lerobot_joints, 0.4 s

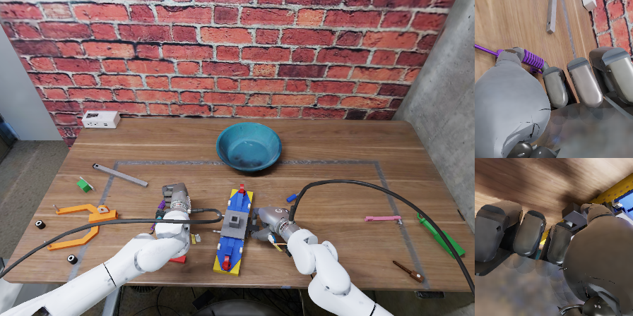R joints -53 -40 -40 -121 -42 -35 17, 490 -35 32, 9 47 -88, -99 16 -2, 19, tips -18 -142 245, -16 -170 246, -3 -137 150, 18 -140 143, 34 -151 127. L joints 36 47 51 -111 108 -3 -45, 564 271 46, 32 81 -50, 93 -36 1, 29, tips -45 147 237, -45 185 237, -19 146 142, 0 150 131, 19 159 122. Camera 41 8 890, 66 1 -75, 2 -100 0
{"right_j1.pos": -52.6, "right_j2.pos": -40.4, "right_j3.pos": -40.1, "right_j4.pos": -120.9, "right_j5.pos": -42.4, "right_j6.pos": -35.5, "right_j7.pos": 17.4, "right_grip.pos": 20, "right_thumb_x.pos": -17.6, "right_thumb_y.pos": -141.6, "right_thumb_z.pos": 245.2, "right_index_x.pos": -15.8, "right_index_y.pos": -169.7, "right_index_z.pos": 246.0, "right_middle_x.pos": -3.4, "right_middle_y.pos": -137.1, "right_middle_z.pos": 150.1, "right_ring_x.pos": 18.2, "right_ring_y.pos": -140.3, "right_ring_z.pos": 142.8, "right_little_x.pos": 34.3, "right_little_y.pos": -151.4, "right_little_z.pos": 126.6, "left_j1.pos": 36.2, "left_j2.pos": 47.3, "left_j3.pos": 51.2, "left_j4.pos": -110.9, "left_j5.pos": 108.4, "left_j6.pos": -3.0, "left_j7.pos": -45.2, "left_grip.pos": 31, "left_thumb_x.pos": -45.3, "left_thumb_y.pos": 147.0, "left_thumb_z.pos": 237.1, "left_index_x.pos": -45.4, "left_index_y.pos": 185.2, "left_index_z.pos": 237.4, "left_middle_x.pos": -19.1, "left_middle_y.pos": 145.8, "left_middle_z.pos": 141.9, "left_ring_x.pos": 0.0, "left_ring_y.pos": 150.1, "left_ring_z.pos": 131.3, "left_little_x.pos": 18.9, "left_little_y.pos": 158.8, "left_little_z.pos": 122.1}

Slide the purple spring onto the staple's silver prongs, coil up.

{"right_j1.pos": -52.6, "right_j2.pos": -40.4, "right_j3.pos": -40.1, "right_j4.pos": -120.9, "right_j5.pos": -42.4, "right_j6.pos": -35.5, "right_j7.pos": 17.4, "right_grip.pos": 0, "right_thumb_x.pos": -17.5, "right_thumb_y.pos": -141.5, "right_thumb_z.pos": 245.2, "right_index_x.pos": -15.6, "right_index_y.pos": -169.3, "right_index_z.pos": 245.8, "right_middle_x.pos": -3.4, "right_middle_y.pos": -137.2, "right_middle_z.pos": 150.0, "right_ring_x.pos": 18.2, "right_ring_y.pos": -140.3, "right_ring_z.pos": 142.8, "right_little_x.pos": 34.2, "right_little_y.pos": -151.5, "right_little_z.pos": 126.6, "left_j1.pos": 36.5, "left_j2.pos": 47.0, "left_j3.pos": 51.5, "left_j4.pos": -110.5, "left_j5.pos": 108.8, "left_j6.pos": -2.7, "left_j7.pos": -45.0, "left_grip.pos": 0, "left_thumb_x.pos": -45.4, "left_thumb_y.pos": 146.7, "left_thumb_z.pos": 237.2, "left_index_x.pos": -45.3, "left_index_y.pos": 184.9, "left_index_z.pos": 237.3, "left_middle_x.pos": -19.1, "left_middle_y.pos": 145.8, "left_middle_z.pos": 141.9, "left_ring_x.pos": 0.0, "left_ring_y.pos": 150.1, "left_ring_z.pos": 131.3, "left_little_x.pos": 18.9, "left_little_y.pos": 158.8, "left_little_z.pos": 122.1}
